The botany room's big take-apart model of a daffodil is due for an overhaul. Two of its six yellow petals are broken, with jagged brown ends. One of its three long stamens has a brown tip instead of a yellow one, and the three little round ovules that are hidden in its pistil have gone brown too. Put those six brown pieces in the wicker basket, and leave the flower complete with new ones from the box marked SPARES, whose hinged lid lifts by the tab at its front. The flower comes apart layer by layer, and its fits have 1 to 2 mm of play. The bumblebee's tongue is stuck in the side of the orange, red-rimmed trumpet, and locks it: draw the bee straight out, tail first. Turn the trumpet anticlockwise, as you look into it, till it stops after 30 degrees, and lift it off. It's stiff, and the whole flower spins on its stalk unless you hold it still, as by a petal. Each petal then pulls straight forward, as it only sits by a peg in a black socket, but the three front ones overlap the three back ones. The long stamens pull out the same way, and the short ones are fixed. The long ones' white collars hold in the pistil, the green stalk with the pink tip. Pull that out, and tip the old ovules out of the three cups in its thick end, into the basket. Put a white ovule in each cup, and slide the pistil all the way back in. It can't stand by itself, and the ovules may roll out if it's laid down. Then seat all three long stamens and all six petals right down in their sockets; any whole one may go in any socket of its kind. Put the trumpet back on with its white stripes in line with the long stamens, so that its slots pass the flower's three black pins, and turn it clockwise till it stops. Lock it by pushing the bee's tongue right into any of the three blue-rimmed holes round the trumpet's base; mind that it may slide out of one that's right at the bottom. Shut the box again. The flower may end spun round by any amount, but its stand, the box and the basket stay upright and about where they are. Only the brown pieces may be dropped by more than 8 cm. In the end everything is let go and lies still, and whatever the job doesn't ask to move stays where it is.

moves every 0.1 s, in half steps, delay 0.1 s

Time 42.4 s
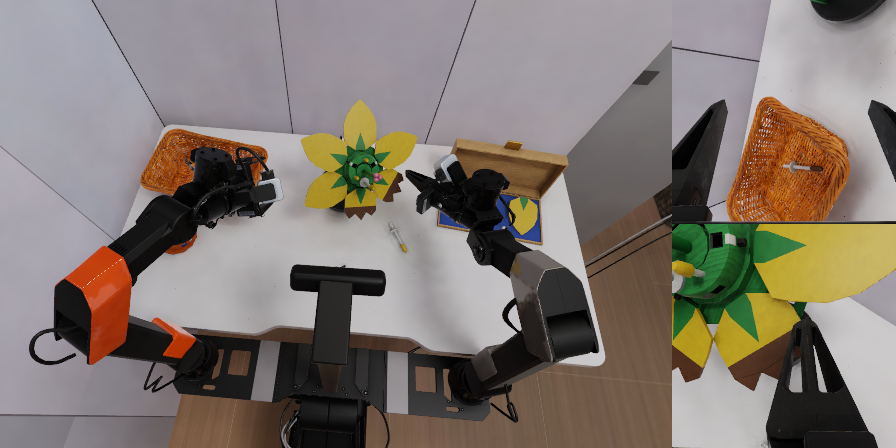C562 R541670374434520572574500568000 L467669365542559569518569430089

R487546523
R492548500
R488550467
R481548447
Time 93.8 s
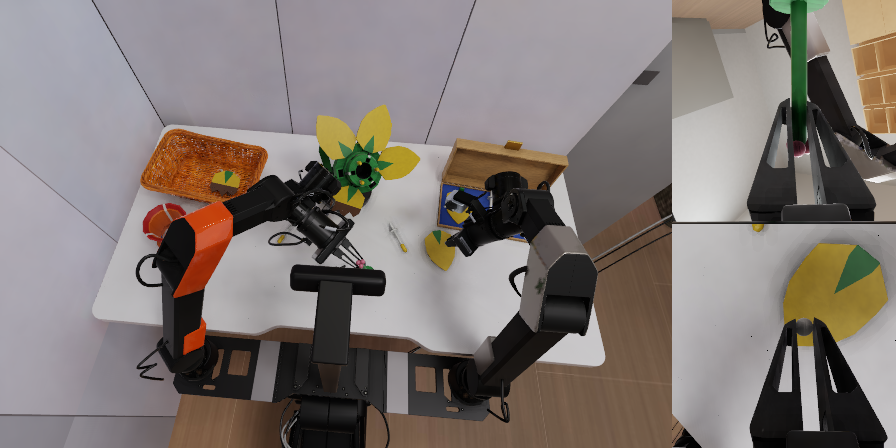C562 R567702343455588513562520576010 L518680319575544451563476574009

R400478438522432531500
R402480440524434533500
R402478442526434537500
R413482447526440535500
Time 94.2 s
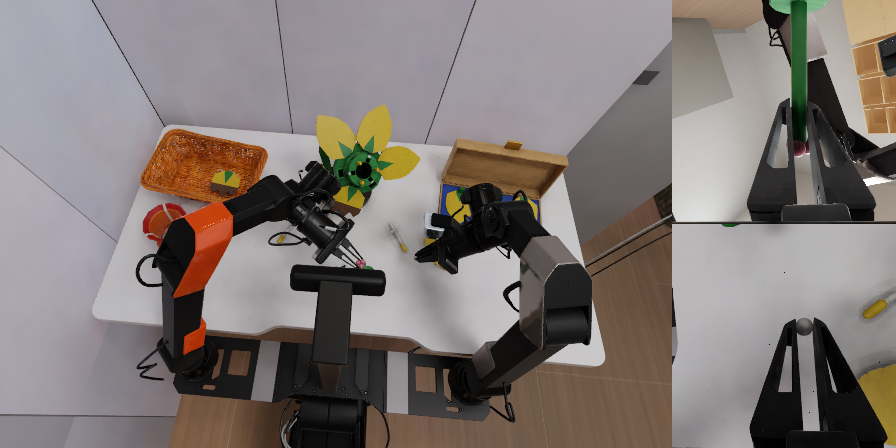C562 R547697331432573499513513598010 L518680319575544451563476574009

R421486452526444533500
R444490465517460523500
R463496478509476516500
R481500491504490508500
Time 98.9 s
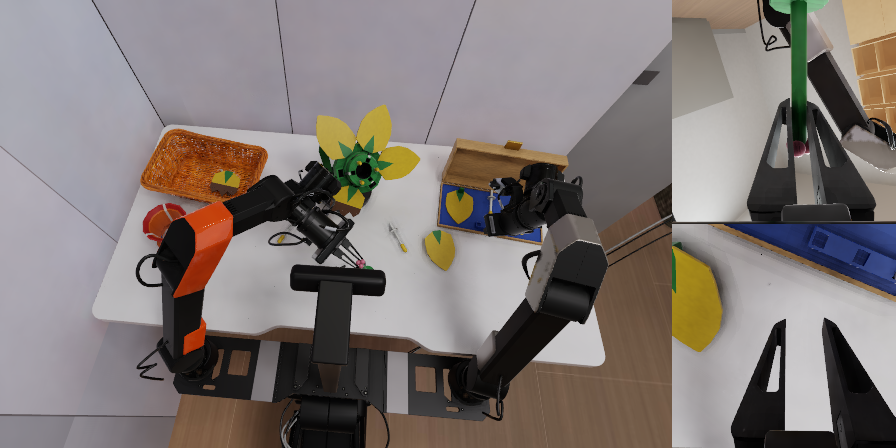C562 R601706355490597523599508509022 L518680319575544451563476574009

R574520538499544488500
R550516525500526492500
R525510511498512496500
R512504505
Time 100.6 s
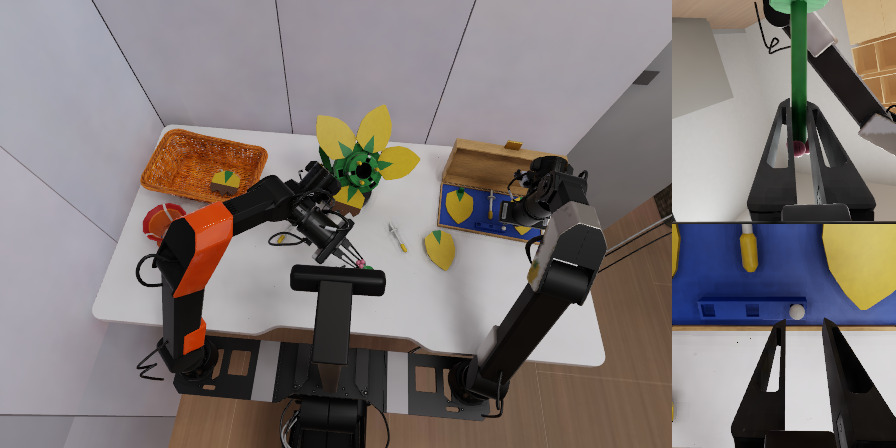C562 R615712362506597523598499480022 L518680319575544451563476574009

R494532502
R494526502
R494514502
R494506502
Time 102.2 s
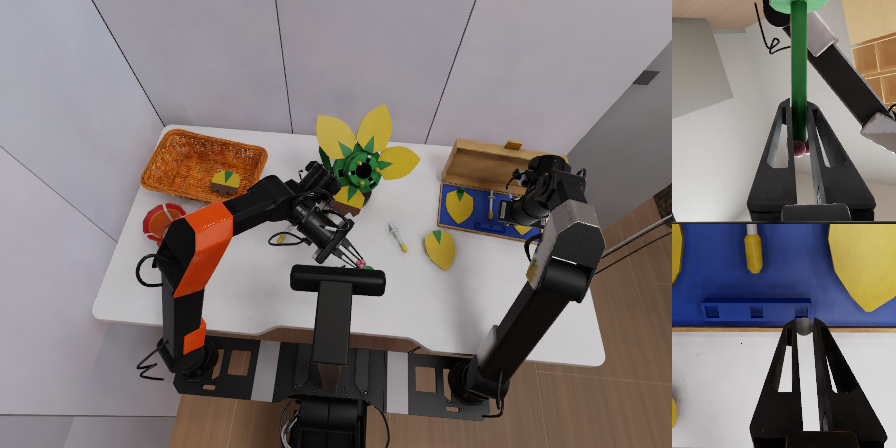C562 R614711363505597522598499480010 L518680319575544451563476574009

R500494496
R498494496
R498494498
R498496500
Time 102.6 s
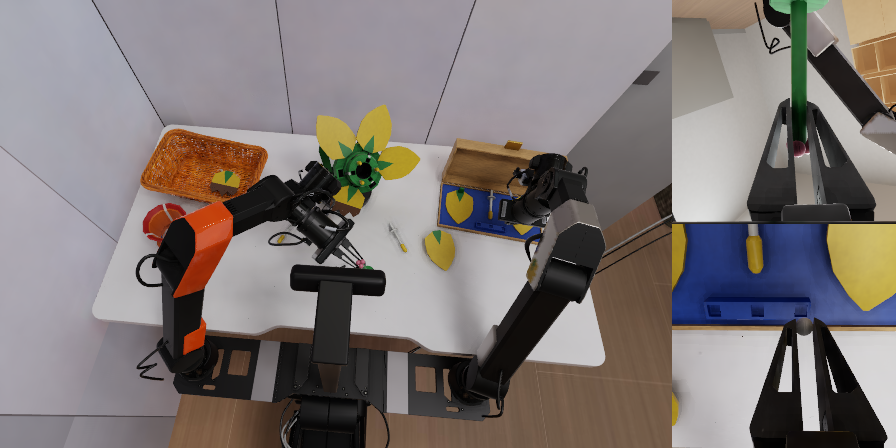C562 R614710362505597522598499480010 L518680319575544451563476574009

R500496500
hold
hold
hold
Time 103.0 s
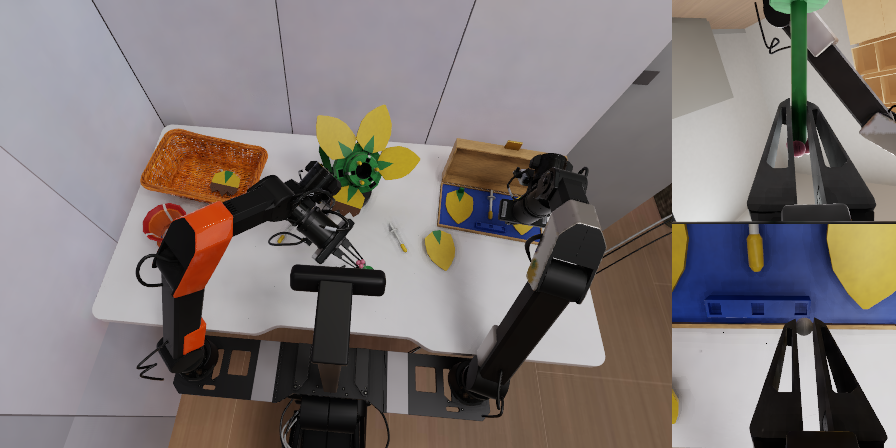C562 R614710362505597522598499480010 L518680319575544451563476574009

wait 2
R486498495502492502500
R473496490500482504500
R440490473501462512500
R414484463501446518500
R393478448503434522500
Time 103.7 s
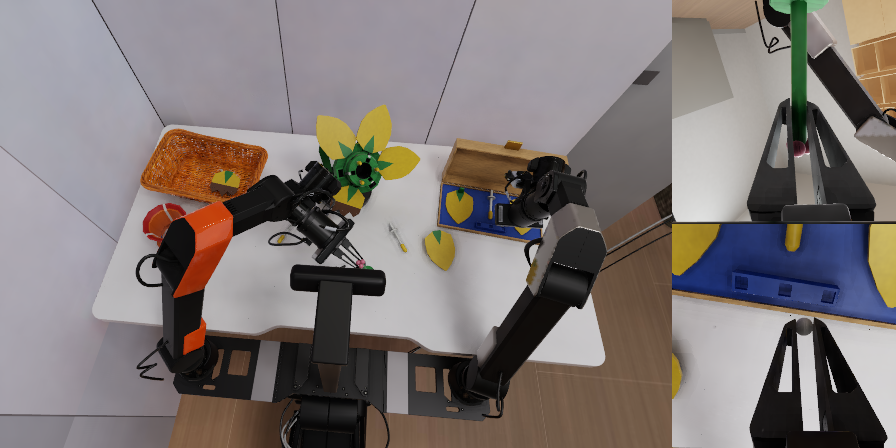C562 R609709360498597523600503495010 L518680319575544451563476574009

R383474445507426524500
R380472441511424525500
R381472443514426527500
R385474443518428529500
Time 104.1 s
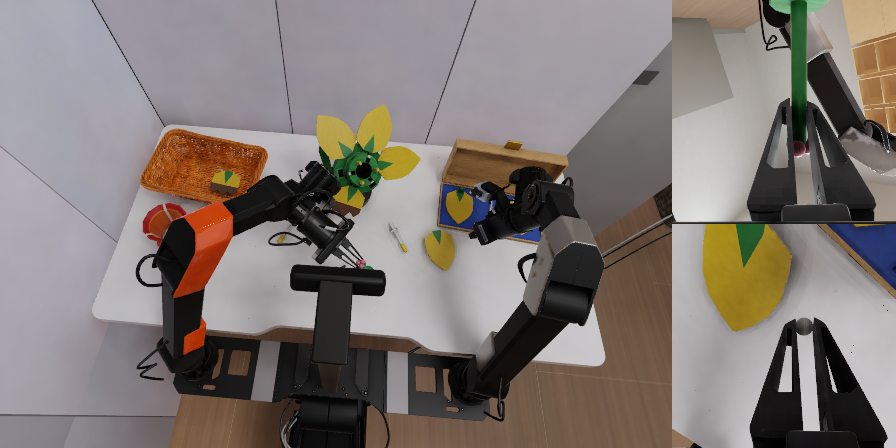C562 R583704349467592519583520552010 L518680319575544451563476574009

R385476443520426529500
R389476444522428529500
R391476446524430531500
R395478446526432533500
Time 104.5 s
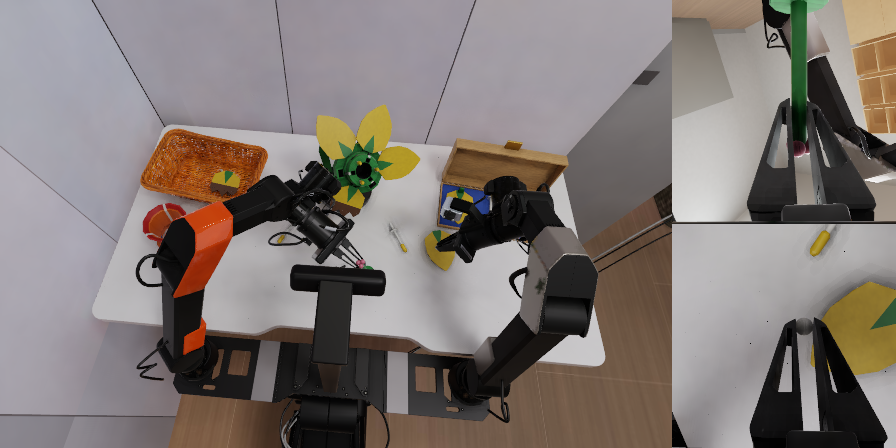C562 R560699339441580507540521589010 L518680319575544451563476574009

R395480446528430532500
R403482452528436532500
R411484455526444531500
R438492470517462521500
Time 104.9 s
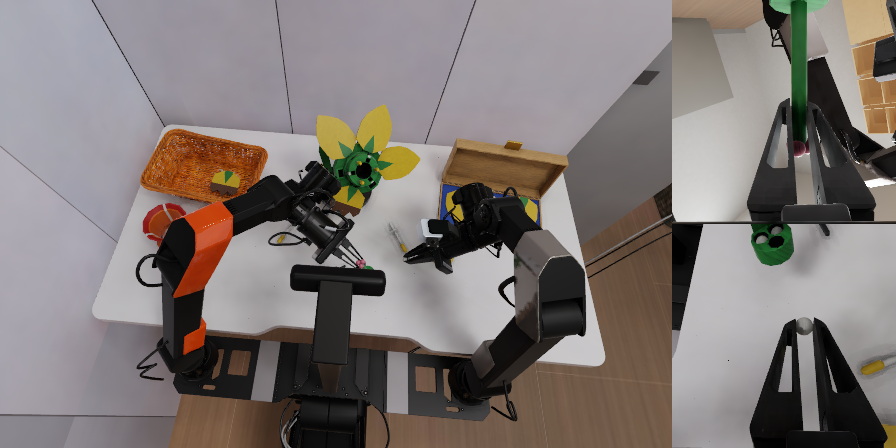C562 R542695330425566492495506600010 L518680319575544451563476574009

R461496480511474513500
R481502491504488508500
R492504496
R496504498
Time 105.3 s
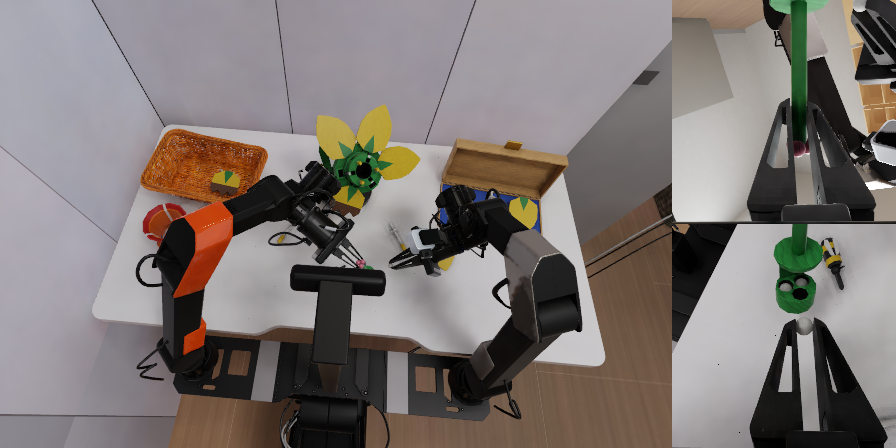C562 R534693325420558483475494597010 L518680319575544451563476574009

hold
hold
R486510497
R474518496
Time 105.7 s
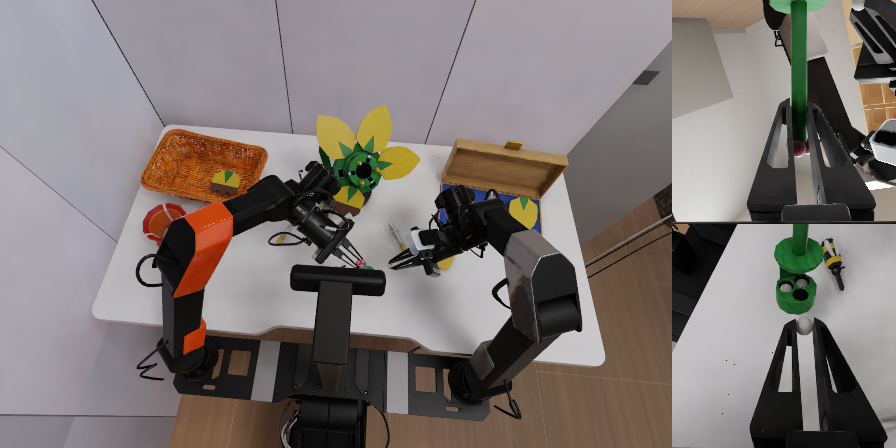C562 R533693325420558483475494597010 L518680319575544451563476574009

R465524492
R463526490
R469524490
R477520491
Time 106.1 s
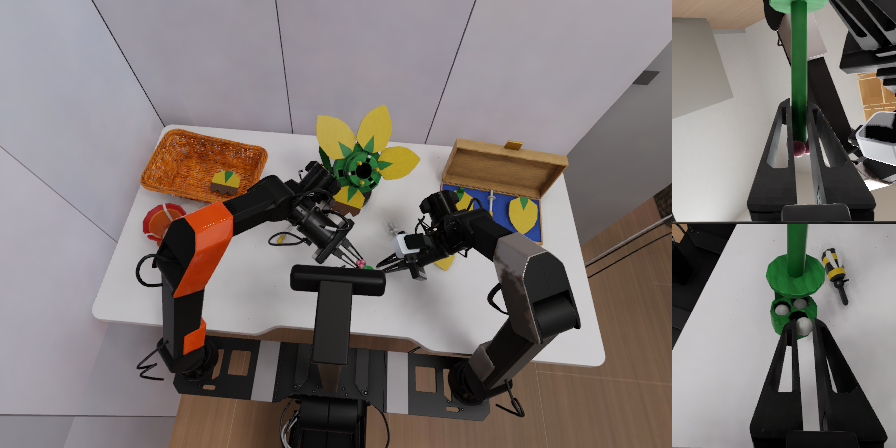C562 R526698324420557483475495597010 L518680319575544451563476574009

R490512497
R496504498
hold
hold
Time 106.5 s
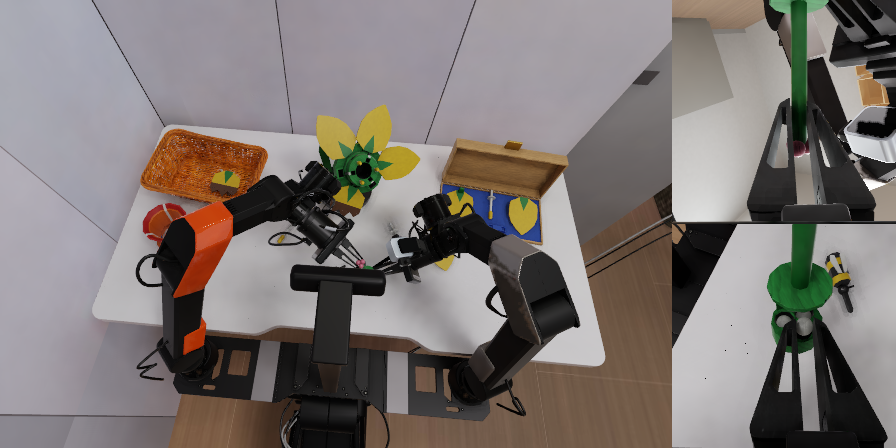C562 R524699324420557482475495597010 L518680319575544451563476574009

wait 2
R500502500500498498507
R500502500500498498507
R500500500502500500505
hold
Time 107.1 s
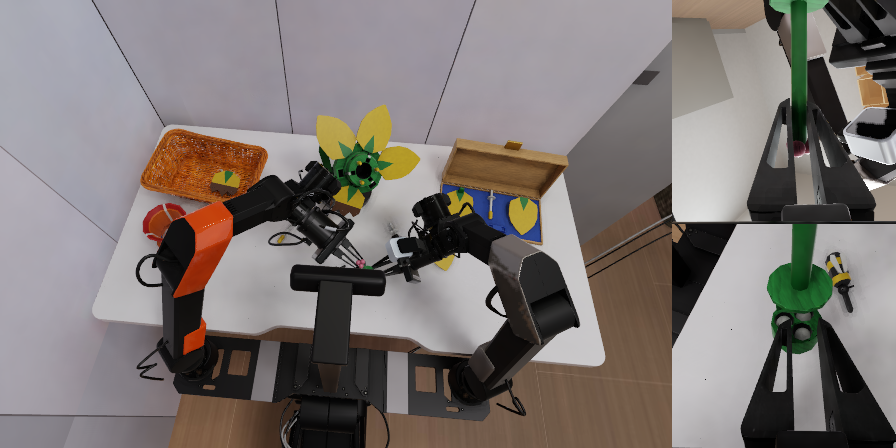C562 R524699324420558482475495597016 L518680319575544451563476574009

hold
hold
R508494504
R518486505
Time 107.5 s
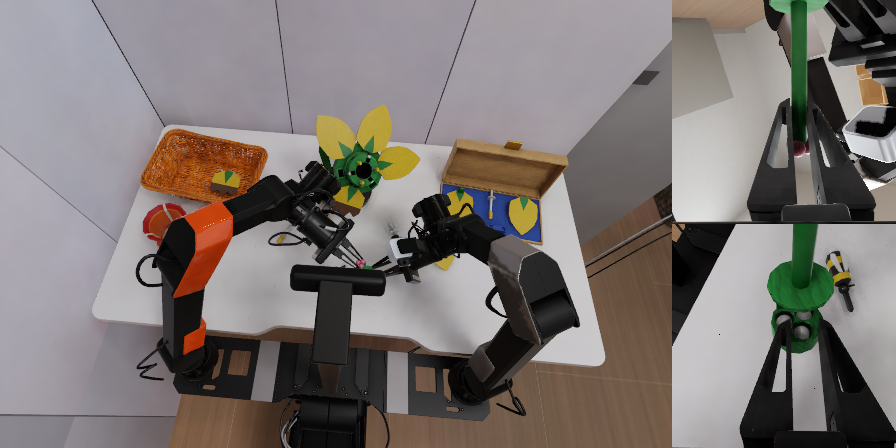C562 R524700323420558482474495596016 L518680319575544451563476574009

R533476510
R545470515
R537472514
R527478512
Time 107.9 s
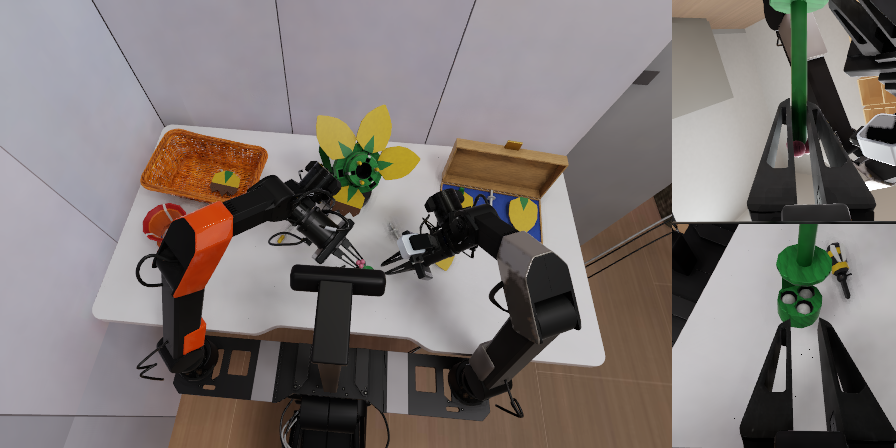C562 R530696324421559482473494596016 L518680319575544451563476574009

R514490507
R506498506
hold
hold
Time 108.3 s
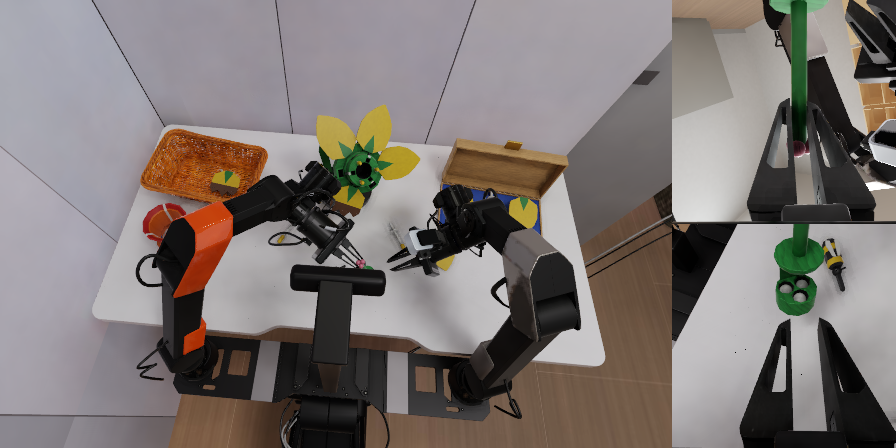C562 R533693325421559483474494596016 L518680319575544451563476574009

hold
hold
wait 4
R504504506500508496500 L504490506502494502492
R509510512502518492500 L509482512506488506492
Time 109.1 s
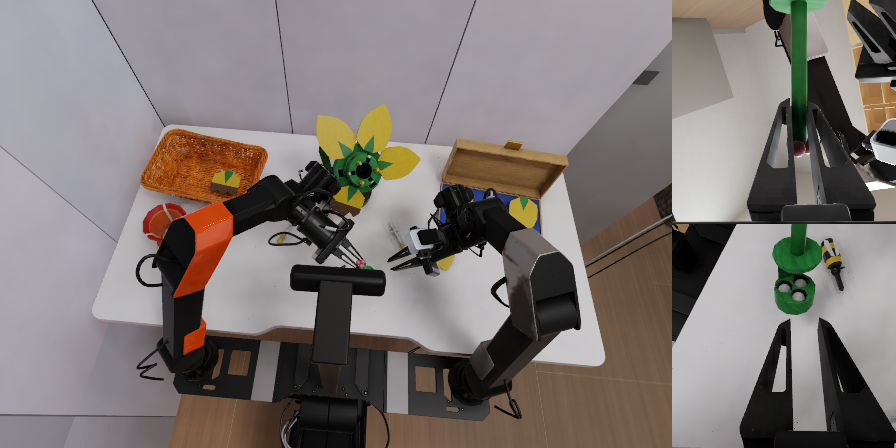C562 R533693326421558483475494597016 L518680319575545451563476574009

R513520521505532486500 L517460521518476507492
R518522527507540482500 L522440527526468506492
R520522527509544483500 L524424529532466500492
R520522529511548485500 L524420529534464498492
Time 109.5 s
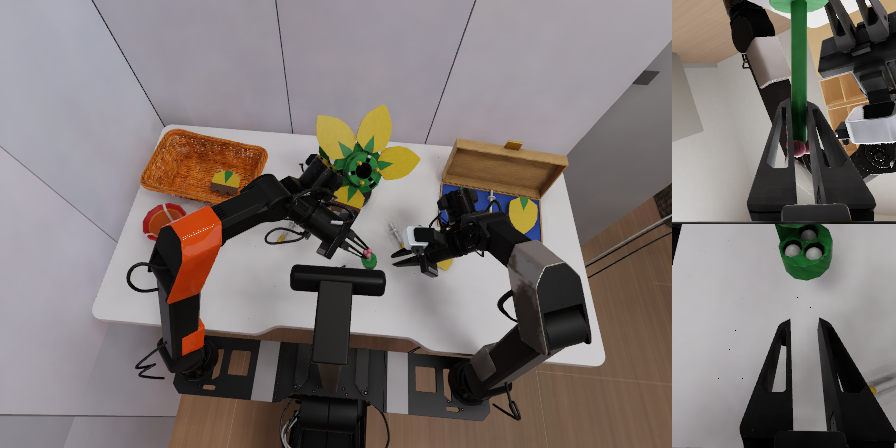C562 R536699331426567502500497600016 L522674325578556472549472582009

R518522527511550487500 L522422529534462494492
R517520525510550491500 L522422527532462492492
R517520525510554497505 L520422527525460489492
R518522527508556500505 L522420527521458485492
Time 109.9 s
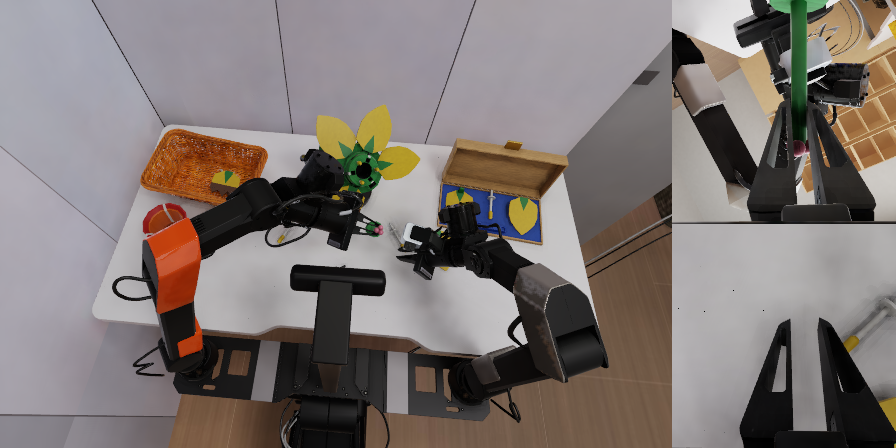C562 R541704337437573528532492594016 L525663332581558505527455585009

R515524525506556506500 L518426527517456483492
R513526525505558510500 L517432525515456483492
R515528523503558516500 L513444523517460489492
R513528523503558520500 L513452519522464493492
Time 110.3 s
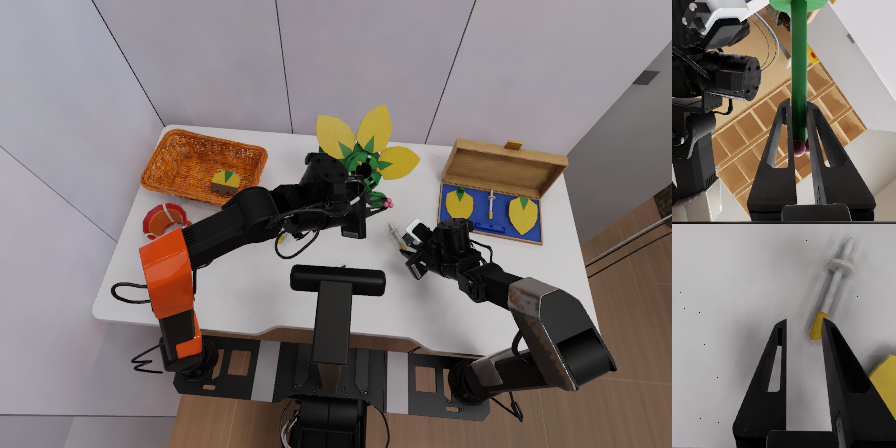C562 R546710345456569557574492567021 L527647340577546543490441580009

R511524517503544516500 L511472521520468497492
R505522510501528510500 L509482522520472499492
R500512504500514506500 L503500524514482501492
R496506500 L499516522506492500492
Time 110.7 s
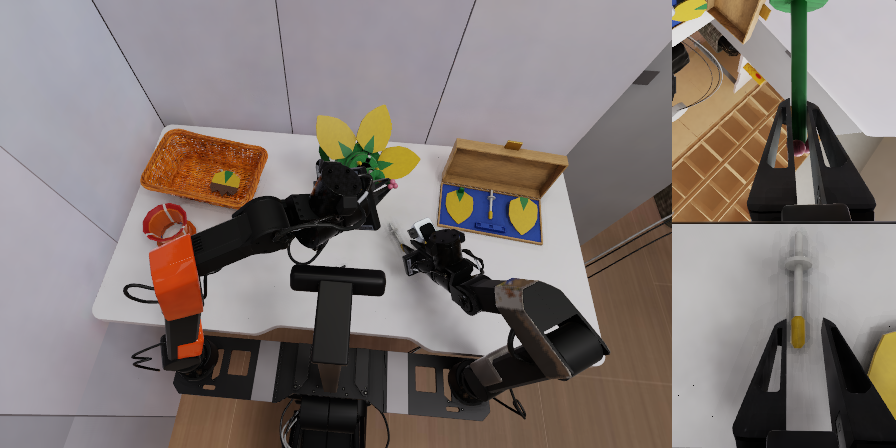C562 R548713349468564570590500543021 L528640345566536566471431567009

L495516516
L492504508
L494492504
L496492504
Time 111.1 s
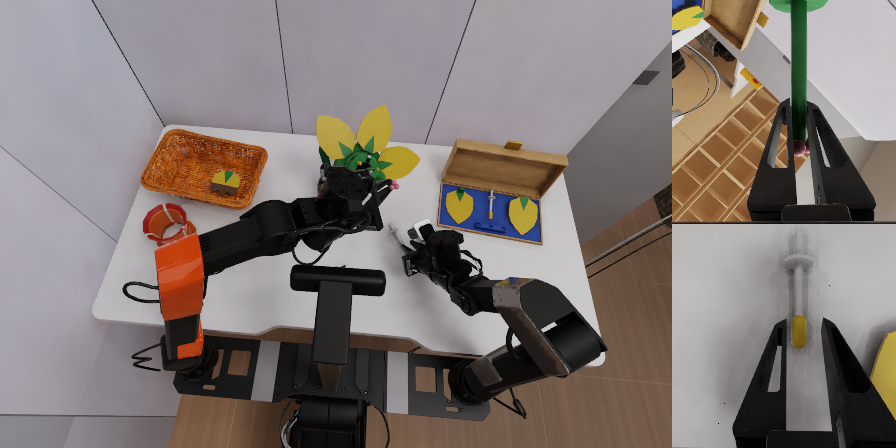C562 R548714349468564570591500542021 L529643347565536567471430566009

L496496504
L496498504
L498498504
L498498502
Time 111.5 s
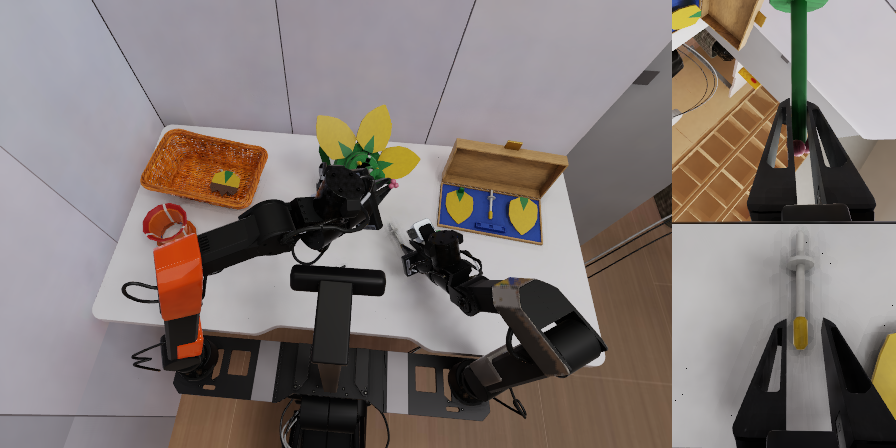C562 R548714349467564570591500542021 L528643347565536568470430565009

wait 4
R498508502 L498500502
R498518506498498498500 L498502504
R498530508 L497510510
R498534508498498498500 L495518516
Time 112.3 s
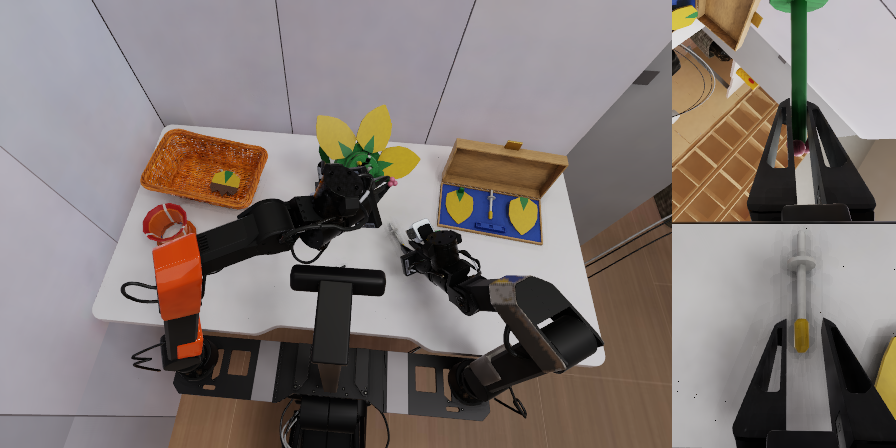C562 R547715349467563570591500542021 L528642348564535568469430565009

R498534504 L493524518
R502532504 L491522521
R502520504 L491520519
R502510502 L491518519
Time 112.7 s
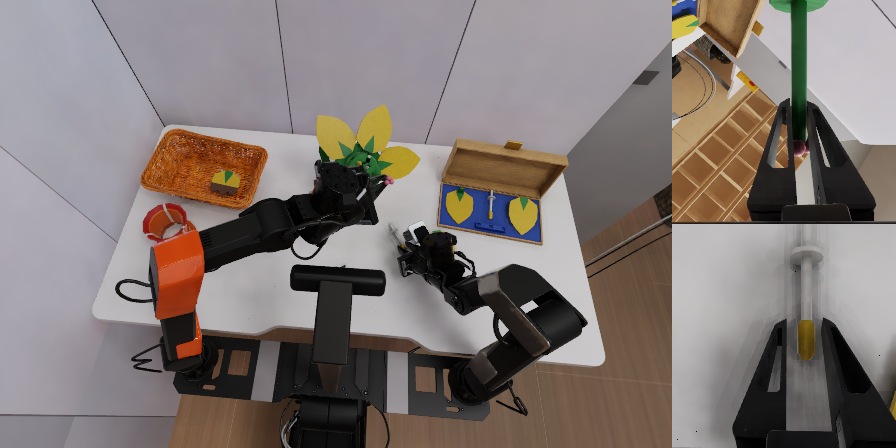C562 R547720350467564570590500543021 L527646351565535568470430565009

R502502502500498500479 L491522521
R502500500500498500479 L491526525
R504484500500500500490 L488532529500496506492
R502466500500500500491 L486538533498494506492
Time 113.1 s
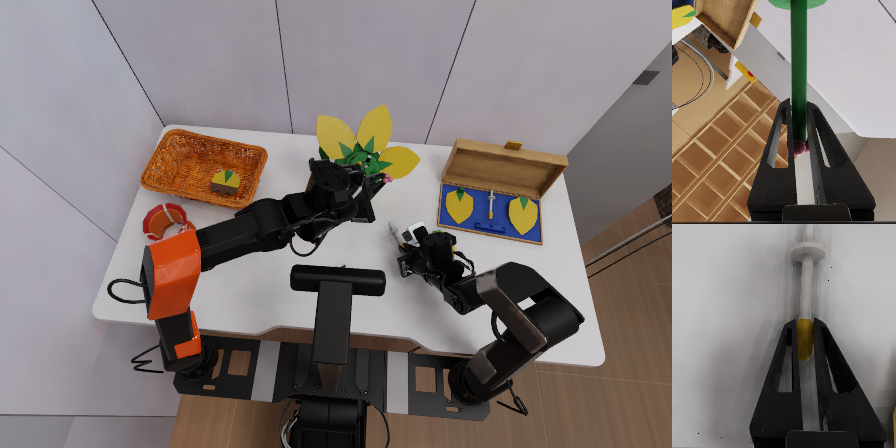C562 R546721350467564569590500543010 L527646352568532566469431565009

R502456500502500500491 L484542535498492508492
R500444506 L491528523498496504492
R498462504 L497516510
R498478502 L498510506
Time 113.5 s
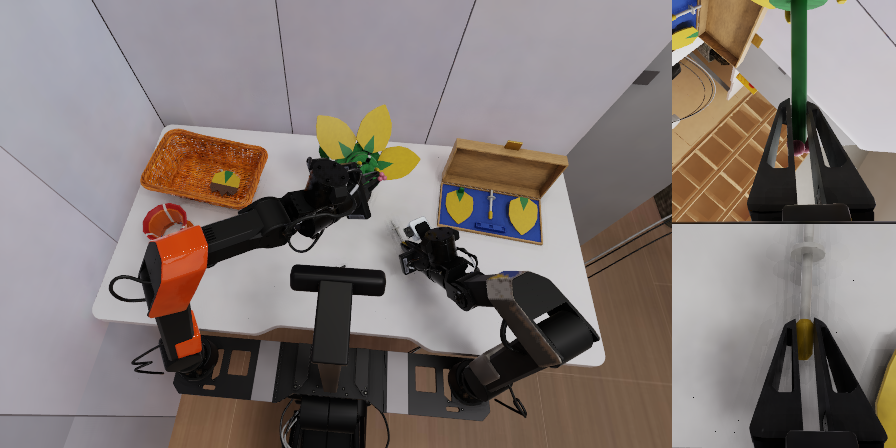C562 R547715350467565568590500543010 L525652357565534568469430565009

R500492500 L498508502
L498506502
R500496500 L500506502
R500496500 L500506502
L500504502
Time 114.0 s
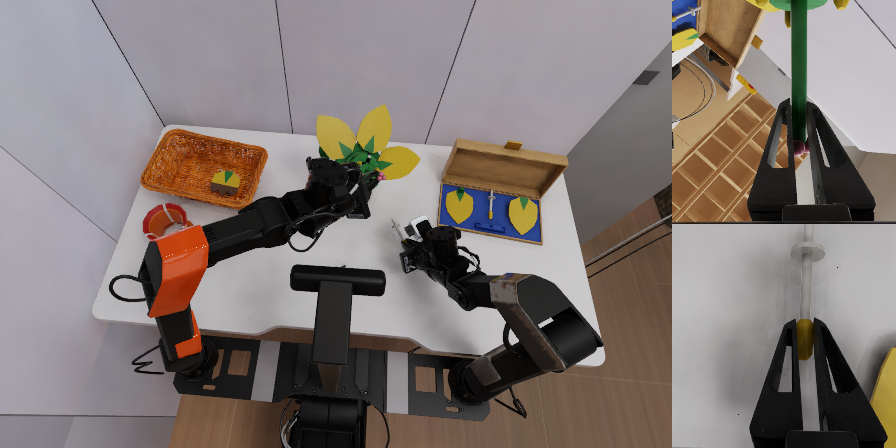C562 R547714350467564569590500543010 L524652357565534568469430565009

hold
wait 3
R504490502492504508491 L496506504502502500492
R506480504485508519491 L495512510
R513458509476520535491 L493516510500504500492
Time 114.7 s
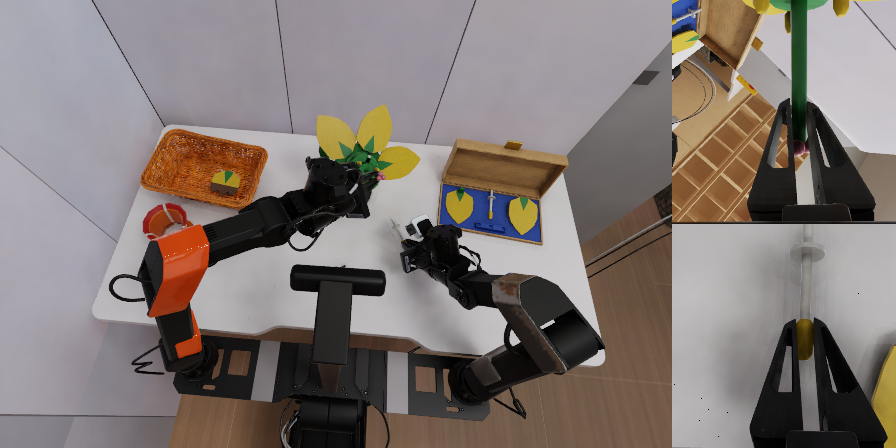C562 R547713350465566567590505542010 L524654359565535568470430565009

R516446507466526544491 L492512508502506498492
R520436507463530546491 L496504504
R520434507461534548491
R522436505458538544491
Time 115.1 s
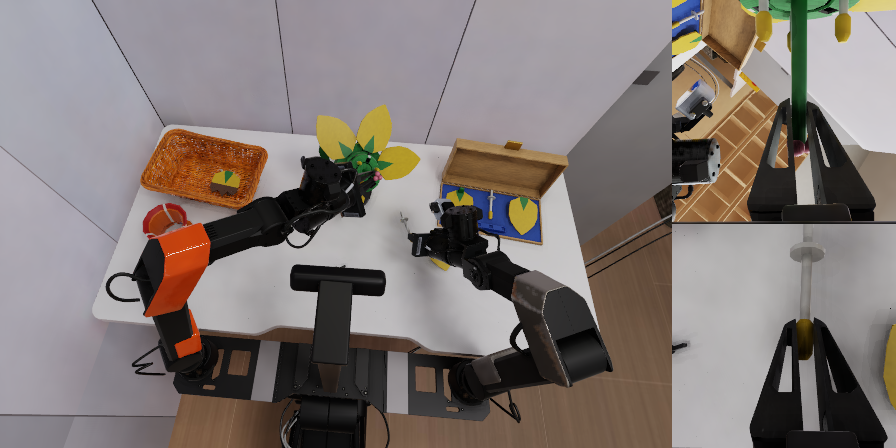C562 R549703350455569556589542519010 L523655360567534566471430565009

R522440501456540539491
R520438499458538536491
R520434497460534534491
R520420495460530542491
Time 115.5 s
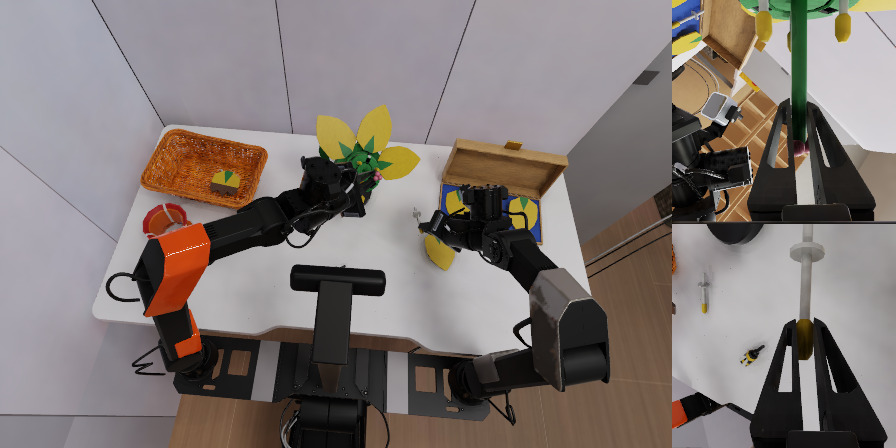C562 R553691349448572547572566479010 L523655360567534566471430565009

R518408493463526550491
R516400491465520556491
R512394491466516562491
R510400493465516558491
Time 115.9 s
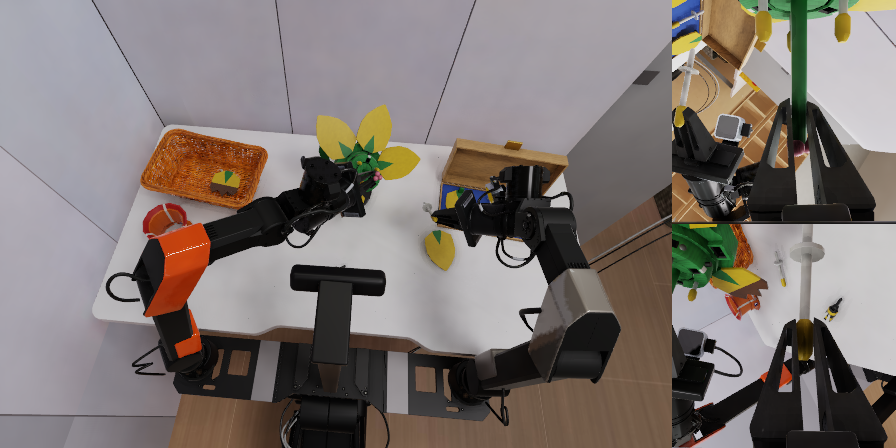C562 R554674346432562539544577454010 L523655360567534566471430565009

R508412496463516550491
R506440500472510536491
R506464504483506521491
R504488504489504511491
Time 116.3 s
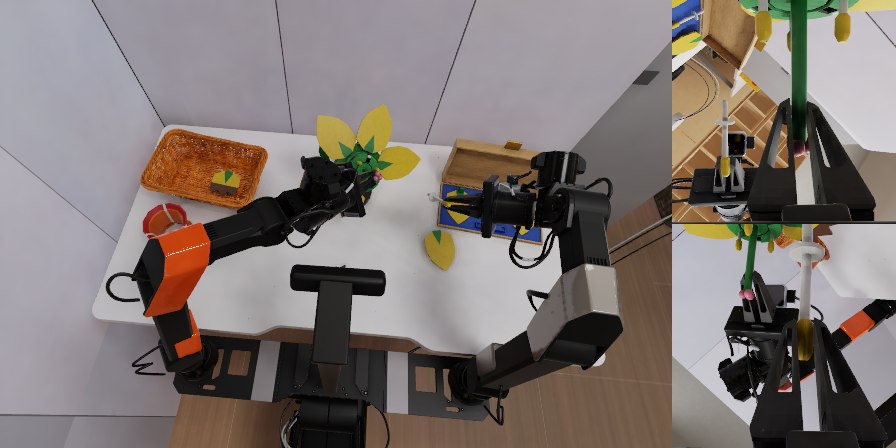C562 R555655344416542534511575435010 L523655360567534566471430565009

R502498504496502504491
R502502504
R502502504
R502502504
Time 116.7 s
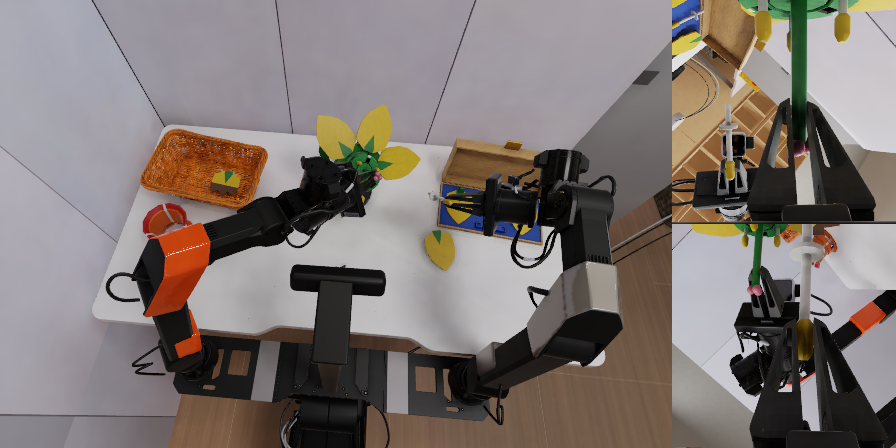C562 R555653344414540533507572431010 L523655360567533566471430565009

R502502504
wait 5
R486500501500502500491 L500500500500500500514
R470498502500504498491 L500500500500500500514
R454496497502506498491 L489496487498500500511
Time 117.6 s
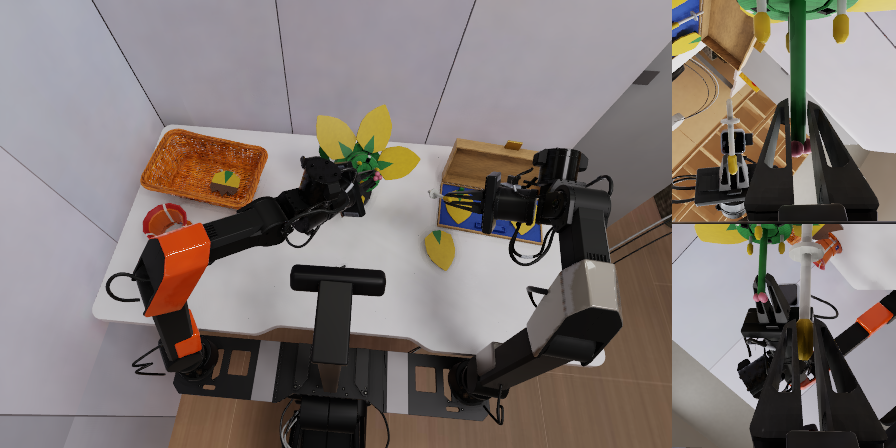C562 R555654345415539534504571430010 L523655360567533566471429565011

R446490493504506500491 L480490471
R443488491506508504491 L466488464513504513508
R446488495504510506491 L456490460526506527508
R446486495503512510491 L450504465539508544515
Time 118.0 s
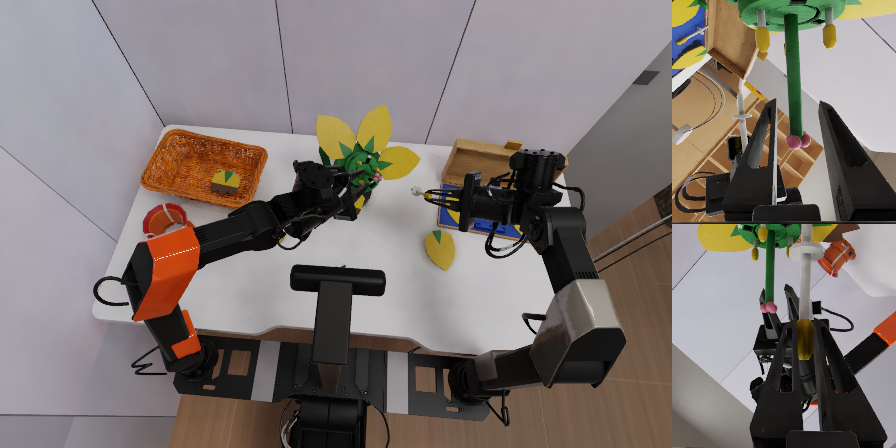C562 R545654347417539541497569428010 L518656358563535569477423560027

R446486495501514516491 L446514467549510557512
R446488495501514522491 L444520469552510563518
R446488495499514524491 L442522469550512567513
R448498505497514522491 L440522469546512571519
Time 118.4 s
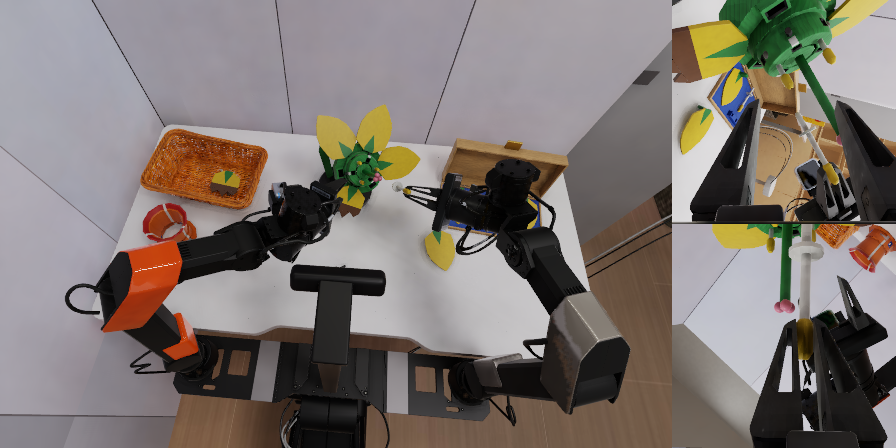C562 R536652349419531549481566427010 L508660354552536577514407534046

R451508513497512522491 L440522469544510574513
R465522520499504512491 L440522471540512574520
R477532523 L440524473538512576515
R489524517 L439524477538512576517
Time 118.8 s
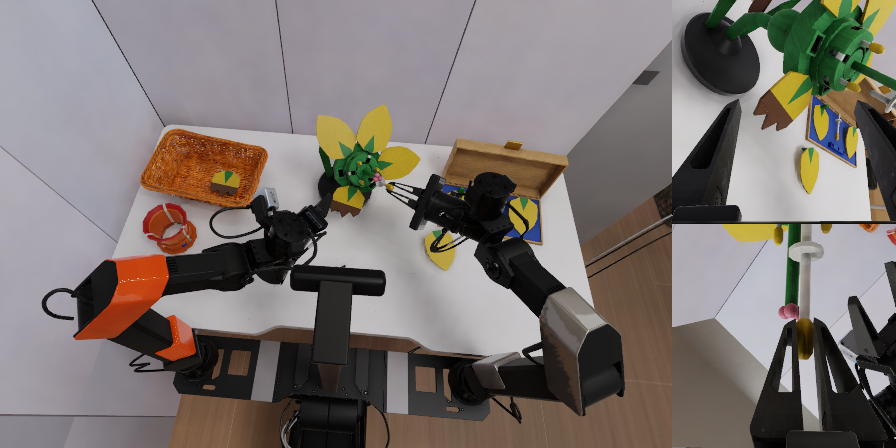C562 R528653352419519556466562429010 L493667350535534587572431498074

R492514506 L441526479538514576510
R496504500 L441526487537512578506
R496500498 L442526493533506578500
R498500496 L446528499526496577500
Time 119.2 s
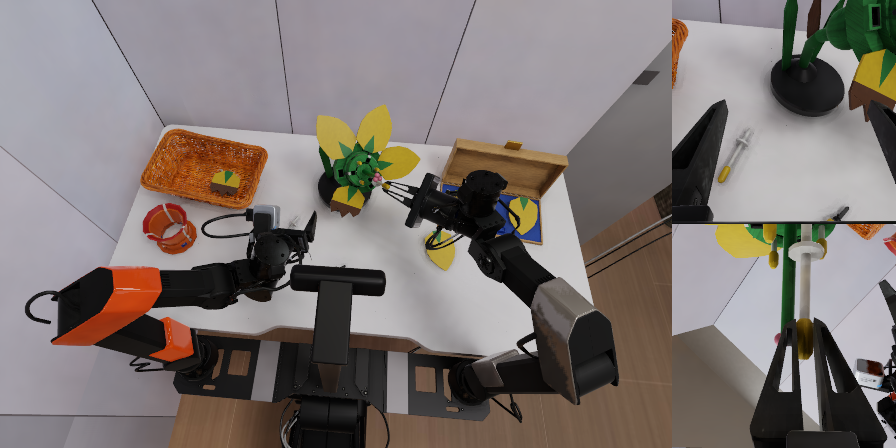C562 R527656354420521556466561428010 L482672348525528593596480481088

R498498496 L450530503520490575500
L468524502513490553500
L482520503508492534500
L496512500503496518500
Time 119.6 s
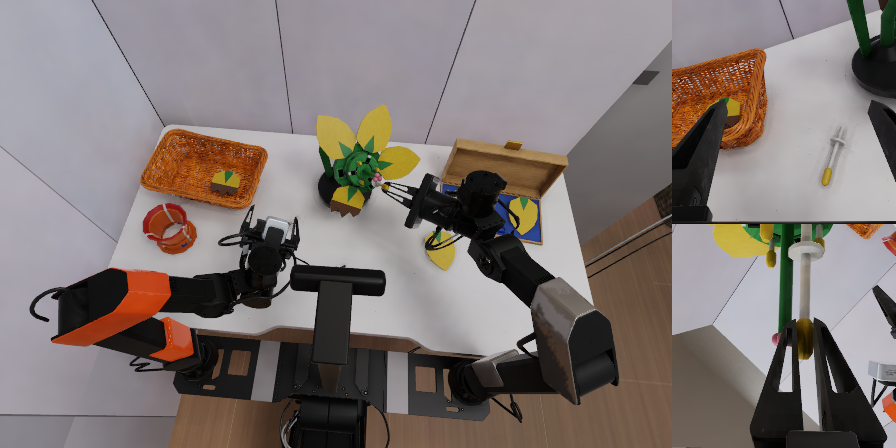C562 R526656354419521555466561428010 L471676349505520598593535489088

L504508498
L506504498
L506502498
L506502498
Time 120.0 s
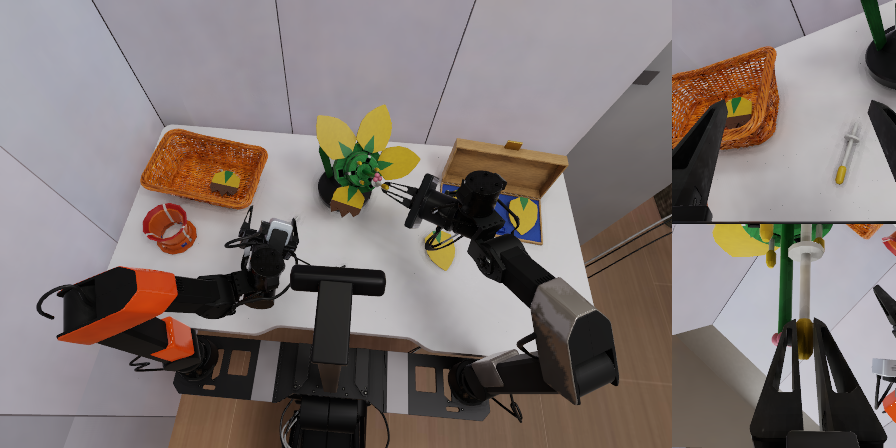C562 R526656353419521555466561428010 L470677349502519598591540491088

L506502498
L506502498
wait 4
R498502502498500500491
R496502504
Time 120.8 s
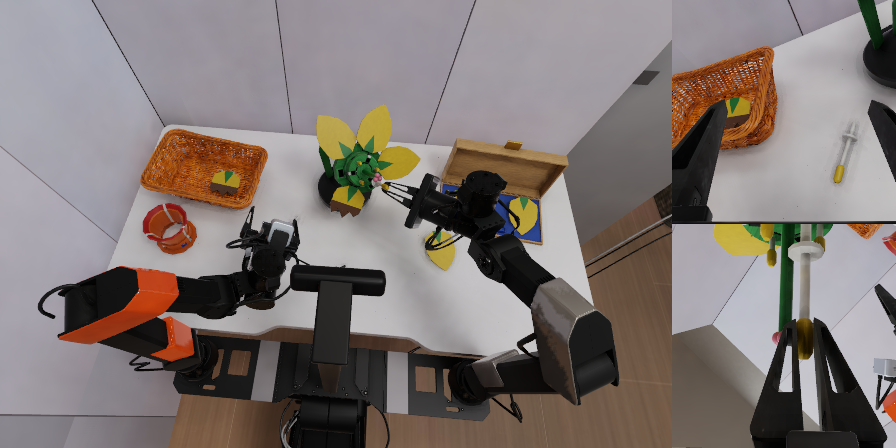C562 R526656353419521555466561428010 L471677349502520598591540490088

R495508510
R495514514
R495518516
R495520516
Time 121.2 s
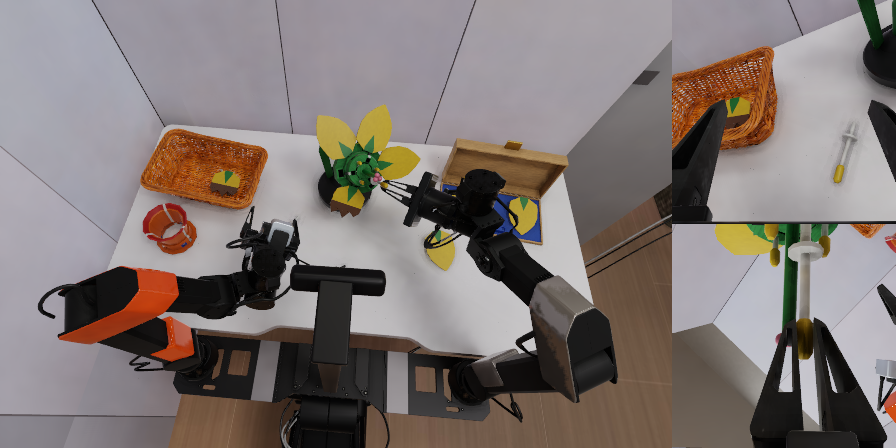C562 R526655355419520555466561429010 L471678349502520598591540490088

R497516512
R498512508
R500514508
R500514508
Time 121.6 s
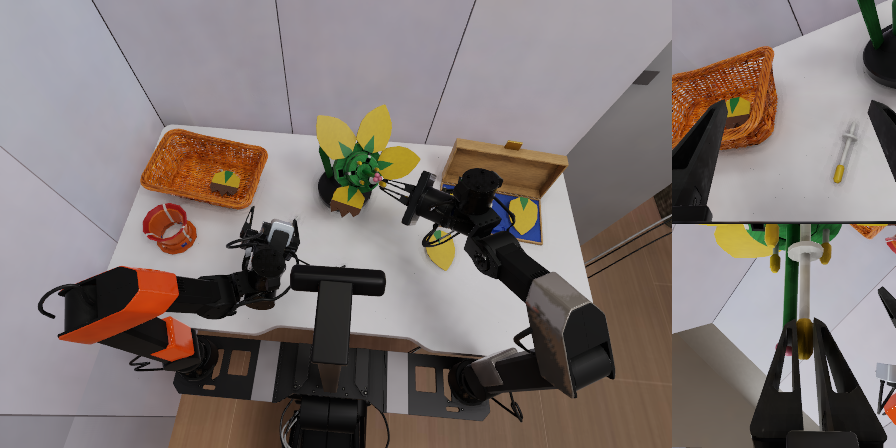C562 R525656355419520555466561429010 L471678349502520598591540490088

R500514508
R498514506
R498514506
R500514506
R500514506
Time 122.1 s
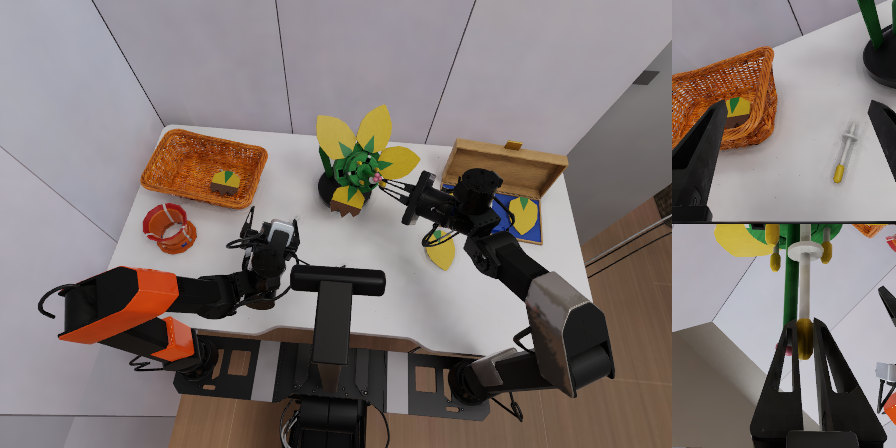C562 R525656355419519555467562429010 L471678349502520598591540490088

R500514506
R500514506
R500514506
R500512506
R500512506
R502504500
R504498494
R507496488494500500491
R511494483
R507488486
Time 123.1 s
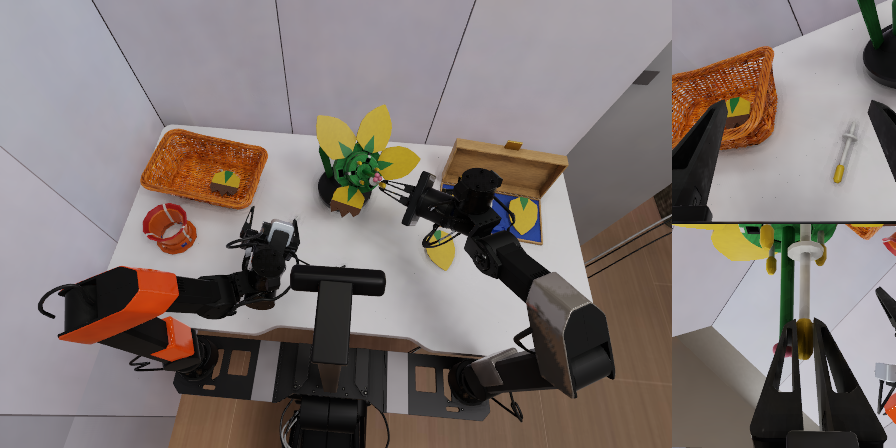C562 R525657355419521555467560427010 L471678349502520598591540490088

R505490490
R506490492
R506490494
R504490494
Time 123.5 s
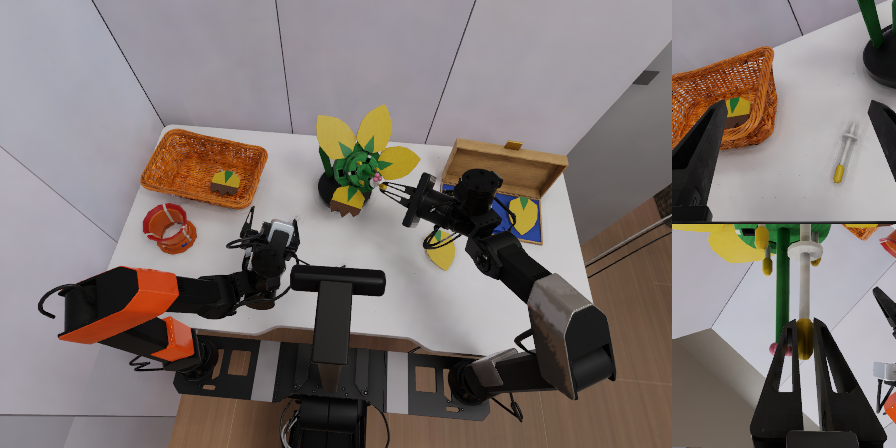C562 R525657354419522554467559427010 L471678349502520598591540490088

R504490494
R504490494
R502494496
hold
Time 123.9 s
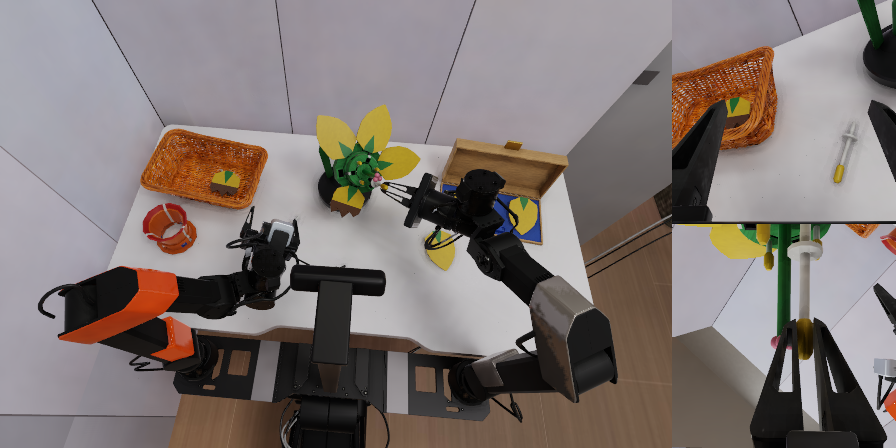C562 R526656354419521554467559427010 L471678349502520598591540490088

hold
hold
R496506506
R495514514498500500491
R493518518
